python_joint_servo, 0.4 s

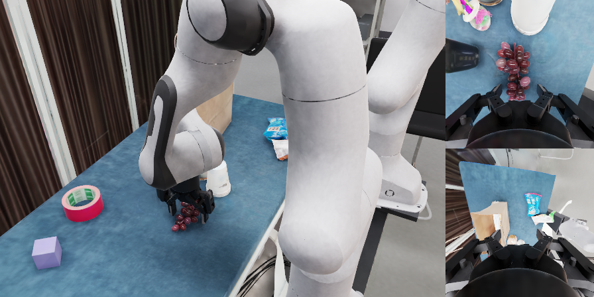R joints -8 -14 -9 -123 4 105 19, 450 -368 363, -4 13 -99, -99 -15 2, 85. L joints -2 12 -14 -153 12 164 10, 382 123 25, -2 1 -100, -99 -13 2, 82. Camera -86 735 764, 42 -71 -57, -87 -49 -2
right.servo_j([-0.140, -0.246, -0.152, -2.141, 0.076, 1.826, 0.329])
right.gripper.move(0.085)
left.servo_j([-0.029, 0.218, -0.251, -2.679, 0.210, 2.860, 0.181])
left.gripper.move(0.082)

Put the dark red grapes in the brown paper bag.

right.servo_j([-0.176, -0.241, -0.266, -2.289, 0.169, 1.881, 0.114])
left.servo_j([-0.032, 0.242, -0.245, -2.672, 0.240, 2.899, 0.174])
left.gripper.move(0.024)
